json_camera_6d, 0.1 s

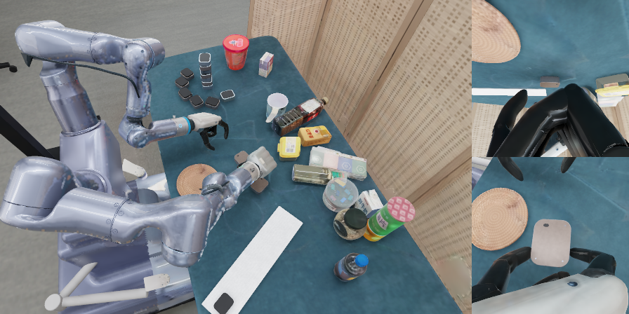R 35 19 939, -47 11 87, 73 -51 46, 47, tips 8 92 122, -2 131 144, -13 80 91, -31 83 85, -46 81 73. L -59 -51 981, 52 76 39, 63 -65 42, 58, tips 14 89 124, 31 137 139, 33 73 86, 42 80 64, 57 79 56. Camera 907, 0 -53 -85
{"right": {"position": [0.035, 0.019, 0.939], "rotation": [-0.497, -0.854, -0.158, 0.727, -0.508, 0.461], "gripper": 0.047, "thumb": [0.008, 0.092, 0.122], "index": [-0.002, 0.131, 0.144], "middle": [-0.013, 0.080, 0.091], "ring": [-0.031, 0.083, 0.085], "little": [-0.046, 0.081, 0.073]}, "left": {"position": [-0.059, -0.051, 0.981], "rotation": [-0.572, -0.028, 0.819, 0.635, -0.648, 0.421], "gripper": 0.058, "thumb": [0.014, 0.089, 0.124], "index": [0.031, 0.137, 0.139], "middle": [0.033, 0.073, 0.086], "ring": [0.042, 0.080, 0.064], "little": [0.057, 0.079, 0.056]}}

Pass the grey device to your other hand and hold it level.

{"right": {"position": [0.030, 0.020, 0.938], "rotation": [-0.549, -0.816, -0.182, 0.666, -0.559, 0.493], "gripper": 0.026, "thumb": [0.008, 0.092, 0.122], "index": [-0.002, 0.131, 0.144], "middle": [-0.013, 0.080, 0.091], "ring": [-0.031, 0.083, 0.085], "little": [-0.046, 0.081, 0.073]}, "left": {"position": [-0.047, -0.036, 0.969], "rotation": [-0.563, -0.024, 0.826, 0.629, -0.661, 0.409], "gripper": 0.069, "thumb": [0.014, 0.088, 0.125], "index": [0.030, 0.139, 0.139], "middle": [0.033, 0.073, 0.086], "ring": [0.042, 0.080, 0.064], "little": [0.058, 0.079, 0.056]}}
